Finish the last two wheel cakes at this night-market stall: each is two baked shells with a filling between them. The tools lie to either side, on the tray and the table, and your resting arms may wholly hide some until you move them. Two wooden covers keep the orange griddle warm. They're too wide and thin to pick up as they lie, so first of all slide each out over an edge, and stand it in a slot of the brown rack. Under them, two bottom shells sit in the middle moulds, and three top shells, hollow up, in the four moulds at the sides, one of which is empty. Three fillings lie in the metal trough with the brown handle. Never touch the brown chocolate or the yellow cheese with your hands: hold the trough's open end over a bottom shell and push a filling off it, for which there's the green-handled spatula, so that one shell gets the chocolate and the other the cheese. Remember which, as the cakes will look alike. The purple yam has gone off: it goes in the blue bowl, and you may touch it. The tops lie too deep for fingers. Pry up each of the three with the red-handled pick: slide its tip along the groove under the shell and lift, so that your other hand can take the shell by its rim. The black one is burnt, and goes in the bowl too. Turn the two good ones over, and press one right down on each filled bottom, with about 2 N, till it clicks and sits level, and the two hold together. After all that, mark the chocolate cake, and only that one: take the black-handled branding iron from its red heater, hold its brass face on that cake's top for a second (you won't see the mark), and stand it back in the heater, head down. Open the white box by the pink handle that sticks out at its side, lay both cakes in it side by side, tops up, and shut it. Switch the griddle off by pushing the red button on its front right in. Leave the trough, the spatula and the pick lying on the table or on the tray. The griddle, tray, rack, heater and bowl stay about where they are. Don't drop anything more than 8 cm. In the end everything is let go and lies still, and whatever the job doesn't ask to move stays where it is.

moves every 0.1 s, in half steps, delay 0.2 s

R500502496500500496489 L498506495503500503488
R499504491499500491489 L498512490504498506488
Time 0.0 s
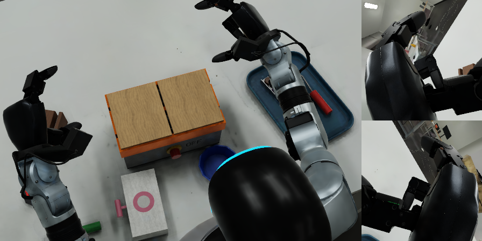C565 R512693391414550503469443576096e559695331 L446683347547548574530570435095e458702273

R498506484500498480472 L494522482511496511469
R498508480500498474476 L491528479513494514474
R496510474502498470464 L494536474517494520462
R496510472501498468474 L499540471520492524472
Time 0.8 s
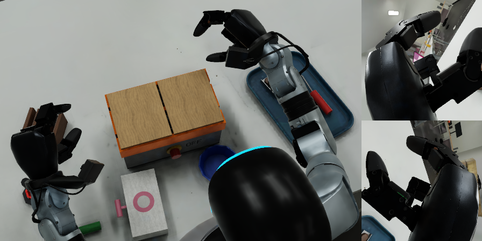C565 R511696384429570500453453575039e564697329 L447695340532542585519585451041e463708265

R497522451501498442478 L534532492513498516500
R498524443500498433487 L517518496503500508500
R495524439502498429500 L505506498
R495524439502498429500 L503506497
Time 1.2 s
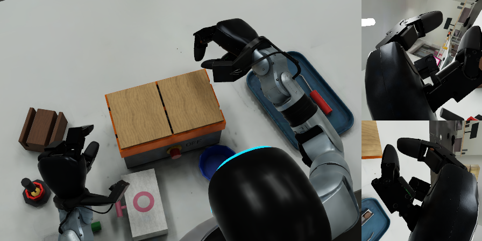C565 R510699376454589498438470572003e566695330 L454704337521535591506593463037e470711262

R499522452503500442500 L503504499
R503516467502502455500 L503504499
R506510485501504477500 L503504499
R505502498502506490500
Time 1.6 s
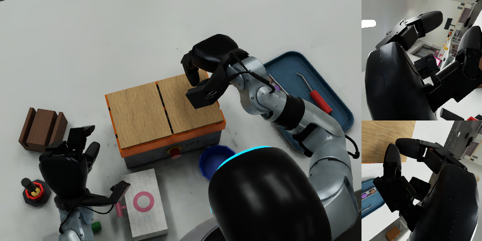C565 R509703365492600498427496569000e564691333 L454705337521535591505593463037e470711261

R505498504503506499500
R505496509
R503494508
R503494508
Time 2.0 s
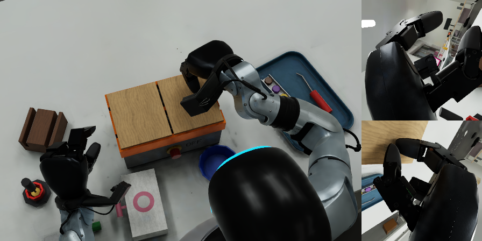C565 R509704363501600498428502569000e563690334 L454705337522535591505593463037e470711261

R503494508
R502496505
hold
hold
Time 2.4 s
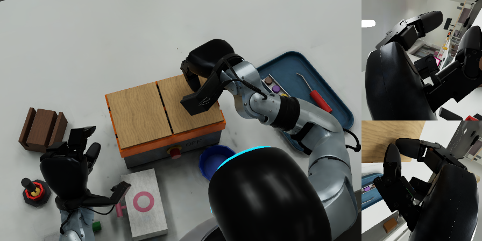C565 R509703363500600499428501570000e563690334 L454705337522535591505593463037e470711261

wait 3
R503506499
R503510497499498497500
R503516497
R503518497502498496500
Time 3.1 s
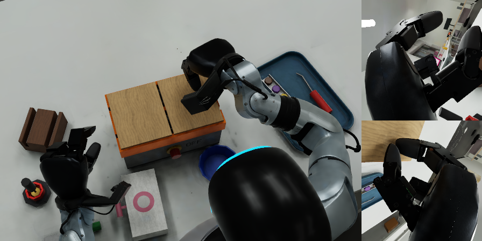C565 R510704364500600498429501570000e563690334 L454705337522535591505593463037e470711261

R503524497
R502524496
R502520496
R502520494
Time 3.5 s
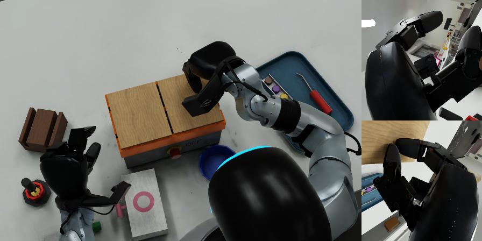C565 R510706364500600500429500571000e564691333 L454705337522535591505593463037e470711261

R496520490495498496500
R488520486495498496500
R474520478493498495500
R462520471492498494500
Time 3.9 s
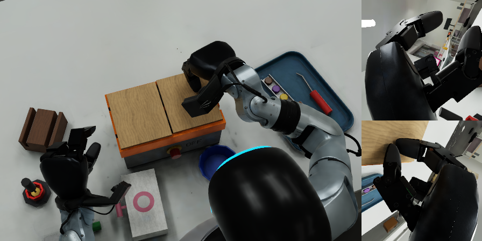C565 R509706364499600502429498571000e563691333 L454705337522535591505593463036e470711261

R459520469492498494500
R457520469494496493500
R460520470494496493500
R464520472494498493500
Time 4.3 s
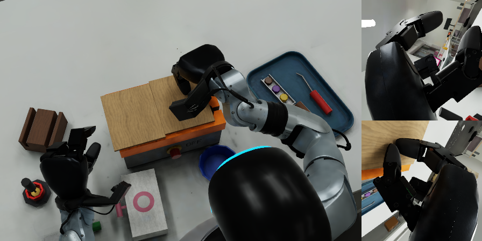C565 R503706362499600503430497572000e558692334 L454705337522535591505593463036e470711261

R473520476494498493500
R486520481494496493500
R494520482492496494500
R498498484492496494500
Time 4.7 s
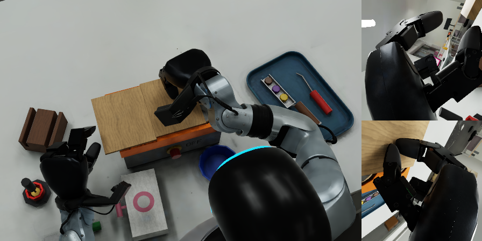C565 R498706360499600504431497572000e552691334 L454705337522535591505593463036e470711261

R498476484492496494500
R497480486495494496500
R496486494
R498496495
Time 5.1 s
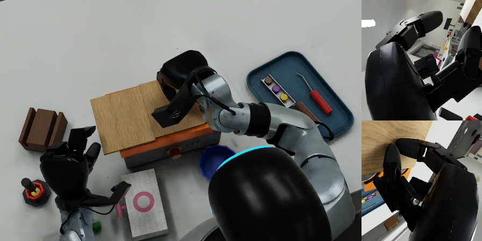C565 R497704358502600500429502571000e551690335 L454705337522535591505593463036e470711261

R497498497
R497498497
R499498497
hold
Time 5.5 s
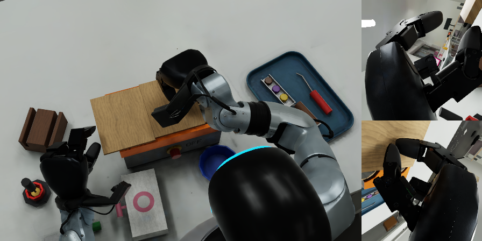C565 R497704357502600499429502570000e551689335 L454705337522535591505593463036e470711261

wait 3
L504502506
L507502514502498501500
L514506528
L519508538504498502500
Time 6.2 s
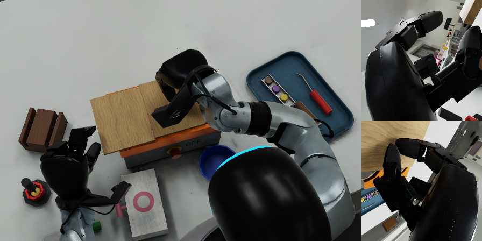C565 R497703357502600499428502570000e551689335 L455705337521535591505593463036e470711262

L518516545502498501491
L514518545500500500491
L507516529497500501468
L503510514497500501471
